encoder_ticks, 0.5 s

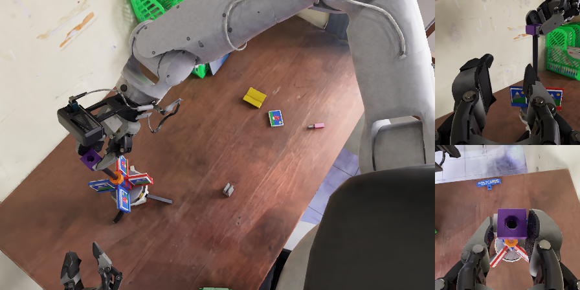R joints 51 -49 -58 -94 13 -33 -1, 513 -99 373, 33 81 -48, 93 -38 0, 37. L joints 66 -46 -48 -108 53 -7 20, 458 59 350, 61 -74 28, -75 -65 -9, 31. Camera 229 -14 903, 12 -34 -93, -94 -34 0
2624,1494,1390,974,2191,1673,2039,37,2797,1523,1496,824,2652,1967,2278,31

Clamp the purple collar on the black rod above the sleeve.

2613,1494,1389,974,2181,1678,2028,0,2797,1523,1496,824,2652,1967,2278,32
